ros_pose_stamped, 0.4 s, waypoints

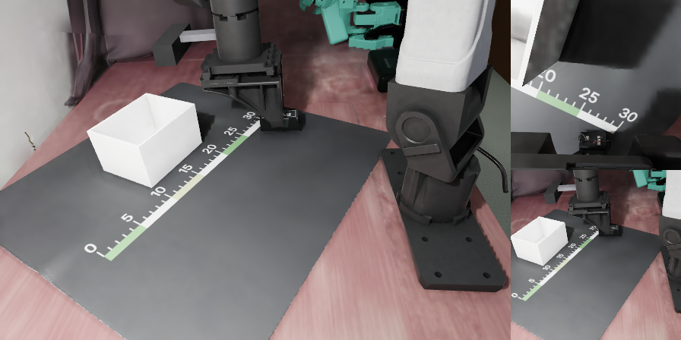R 163 -164 27, -3 3 -100, -2 -100 -3, 26. Camera 146 292 294, 10 -77 -62, -99 -7 -7
pose: {position: {x: 0.1635, y: -0.1639, z: 0.0270}, orientation: {x: -1.000, y: 0.011, z: 0.014, w: 0.016}}
gripper: {position: 0.0258}

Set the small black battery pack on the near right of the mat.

pose: {position: {x: 0.1669, y: -0.1708, z: 0.0251}, orientation: {x: -1.000, y: 0.004, z: 0.001, w: 0.004}}
gripper: {position: 0.0000}
